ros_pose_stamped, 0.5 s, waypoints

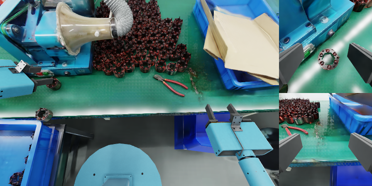R 373 -417 82, 92 1 -38, 1 -100 0, 72. L 511 232 85, 49 -43 -76, -66 -75 -1, 67. Camera 248 -126 550, 37 -2 -93, -2 -100 1
right_pose: {position: {x: 0.3734, y: -0.4170, z: 0.0820}, orientation: {x: -0.831, y: -0.004, z: -0.556, w: 0.003}}
right_gripper: {position: 0.0720}
left_pose: {position: {x: 0.5111, y: 0.2317, z: 0.0850}, orientation: {x: 0.877, y: -0.332, z: 0.326, w: 0.121}}
left_gripper: {position: 0.0671}

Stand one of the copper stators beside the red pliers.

right_pose: {position: {x: 0.3734, y: -0.4169, z: 0.0820}, orientation: {x: -0.831, y: -0.003, z: -0.556, w: 0.003}}
left_pose: {position: {x: 0.5048, y: 0.2292, z: 0.0399}, orientation: {x: 0.869, y: -0.357, z: 0.318, w: 0.128}}
left_gripper: {position: 0.0664}
